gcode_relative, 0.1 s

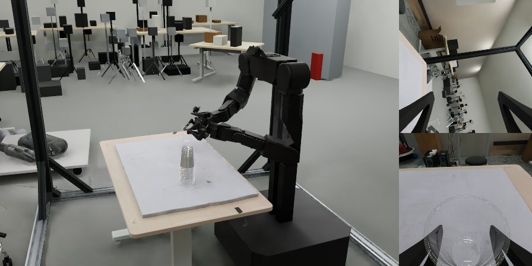R 355 -260 114, 95 2 -32, 1 -100 -5, 60. L 413 -6 248, 75 -63 18, -20 5 98, 84. Camera 984 1690 847, -32 -88 -34, -94 34 0

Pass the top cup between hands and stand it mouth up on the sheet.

T1 G91 G1 X-0.1 Y-0.5 Z-3.9 A-0.3 B-0.1 C0.1 S58.9
T2 G91 G1 X0.0 Y0.0 Z0.0 A0.0 B0.0 C0.0 S84.7
